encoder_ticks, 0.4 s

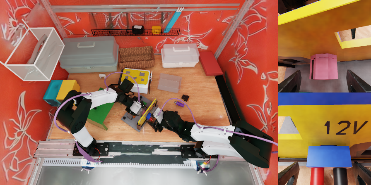R joints 57 70 13 25 1 1, 174 -39 54, 47 70 -53, 83 -56 0, 69. L joints -34 99 55 -27 47 91, 212 13 68, -23 -73 -64, -78 53 -33, 55. Camera -117 12 845, 51 3 -86, 2 -100 -2
2692,2840,2195,2327,2057,2056,69,1656,3170,2670,1738,2586,3083,55

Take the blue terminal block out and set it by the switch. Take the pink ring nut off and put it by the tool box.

2691,2844,2201,2348,2066,2049,70,1656,3170,2670,1738,2584,3081,56
